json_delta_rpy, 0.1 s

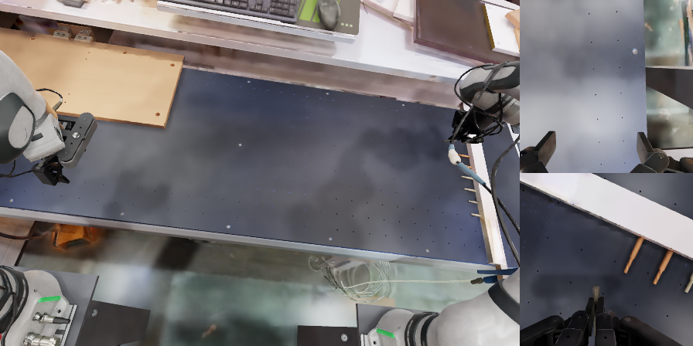R 629 -703 58, 2 -4 -100, -95 -32 -1, 7. L 315 419 130, 0 -1 -100, -100 9 0, 89. Camera 0 1 838, 46 -6 -89, 9 -99 11

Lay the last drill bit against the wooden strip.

{"right": {"position": {"x": 2.9, "y": -10.6, "z": -5.1}, "rotation": {"roll": -0.3, "pitch": 0.0, "yaw": -3.8}, "grip": 0.00}}
